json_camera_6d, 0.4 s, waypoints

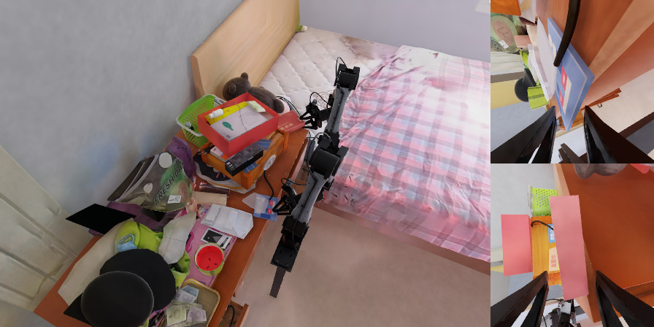R 290 -210 1539, -96 29 3, 20 58 79, 59. L 131 194 1255, -89 41 20, 39 47 79, 35. Camera 1128, 0 -59 -80
{"right": {"position": [0.290, -0.210, 1.539], "rotation": [-0.214, -0.758, 0.617, 0.203, 0.583, 0.787], "gripper": 0.059}, "left": {"position": [0.131, 0.194, 1.255], "rotation": [-0.225, -0.782, 0.581, 0.395, 0.472, 0.788], "gripper": 0.035}}

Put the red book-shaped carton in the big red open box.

{"right": {"position": [0.263, -0.211, 1.540], "rotation": [-0.192, -0.784, 0.590, 0.166, 0.567, 0.807], "gripper": 0.059}, "left": {"position": [0.122, 0.200, 1.253], "rotation": [-0.227, -0.784, 0.578, 0.366, 0.481, 0.797], "gripper": 0.034}}
